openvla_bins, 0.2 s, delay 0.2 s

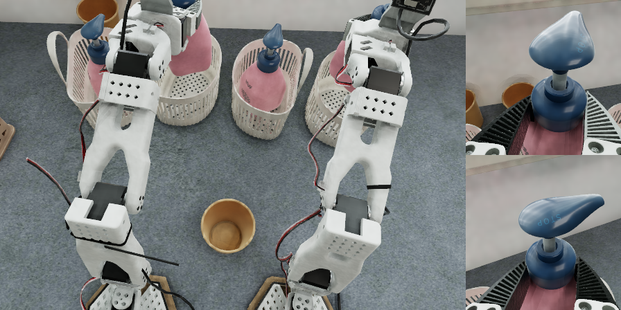R 199 -177 448, 26 -68 68, 96 28 -8, 35. L -69 -199 444, 14 -71 69, 98 19 -1, 35. Camera 553, 6 -42 -90

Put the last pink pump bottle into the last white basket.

129 133 143 128 129 129 51 127 133 143 131 128 127 52
